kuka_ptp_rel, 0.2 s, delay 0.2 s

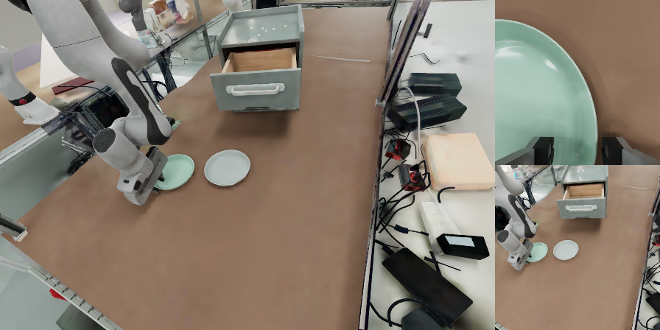R joints -41 23 -3 -148 25 162 -30, 272 -281 30, -2 17 -98, 12 -98 -17, 36. Camera 855 -542 645, -36 56 -75, 90 41 -12

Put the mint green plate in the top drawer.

PTP_REL {A1 -0.02, A2 0.00, A3 0.01, A4 -0.08, A5 0.03, A6 0.11, A7 -0.06}
GRIP(0.0)
